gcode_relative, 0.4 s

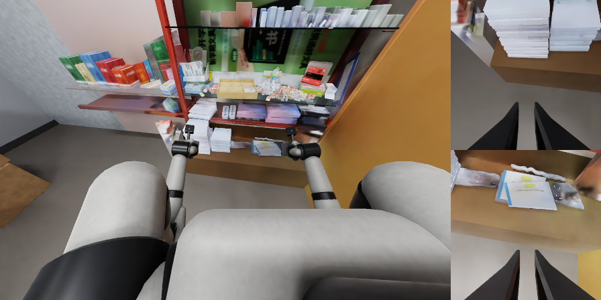R 568 -281 -82, 74 -8 -67, 0 -99 13, 15. L 576 256 -70, 75 11 -65, 1 -99 -15, 15. Base. Camera 63 60 433, 69 0 -72, 0 -100 0

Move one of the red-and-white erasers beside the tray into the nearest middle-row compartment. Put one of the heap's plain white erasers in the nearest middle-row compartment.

T1 G91 G1 X-10.3 Y-5.3 Z87.1 A2.3 B-0.3 C-0.6 S15.6
T2 G91 G1 X-13.1 Y-26.4 Z79.7 A-3.7 B0.0 C-0.7 S16.1
